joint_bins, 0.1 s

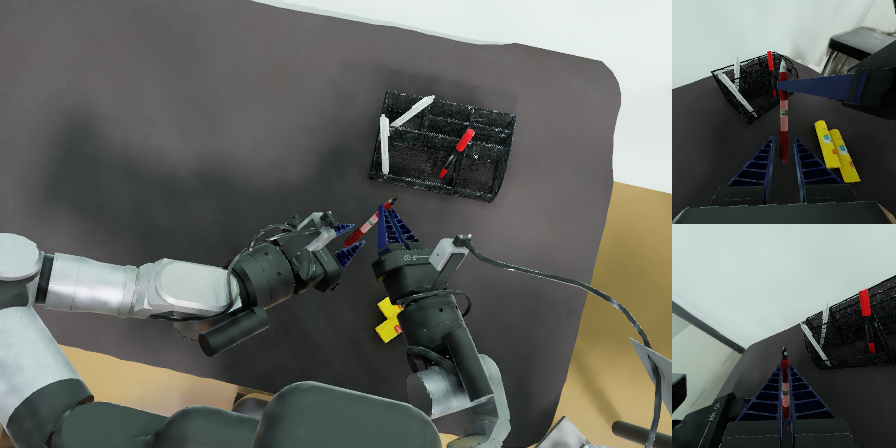R joints 11 -15 26 -120 -27 19 -71, 394 -27 171, 85 49 -17, 28 -72 -64, 10. L joints -47 60 -84 -123 -24 34 -2, 351 12 121, 58 -66 -48, -70 -71 13, 29. Camera 191 5 1278, 15 3 -99, 22 -98 0

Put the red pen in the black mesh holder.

124 123 124 128 123 129 131 0 129 133 128 122 126 128 128 73
